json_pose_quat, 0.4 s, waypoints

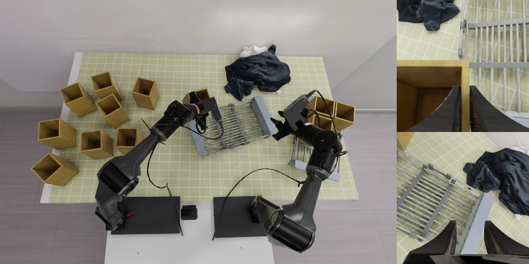R 312 -331 279, 67 26 -69, 59 -75 30, 30. L 380 -76 214, 43 -44 -79, -90 -30 -32, 6. Camera 3 0 982, 35 -5 -94, -4 -100 4
{"right": {"position": [0.312, -0.331, 0.279], "rotation": [0.011, 0.849, 0.353, 0.392], "gripper": 0.030}, "left": {"position": [0.380, -0.076, 0.214], "rotation": [0.041, 0.739, -0.590, 0.321], "gripper": 0.006}}

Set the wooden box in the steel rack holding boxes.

{"right": {"position": [0.313, -0.255, 0.287], "rotation": [-0.018, 0.768, 0.494, 0.407]}, "left": {"position": [0.331, -0.107, 0.223], "rotation": [0.059, 0.619, -0.706, 0.339], "gripper": 0.000}}
